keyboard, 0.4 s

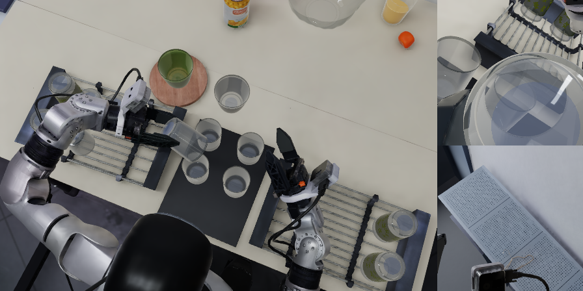R 101 768 241, -40 -59 70, 31 64 71, 82. L -86 811 280, 96 23 -16, -3 -46 -89, 54. Camera 1020, 0 95 30, 100 0 0

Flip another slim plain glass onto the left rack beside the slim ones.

R> d1 L> a41 f23 s1 i5 e1 j10 x40
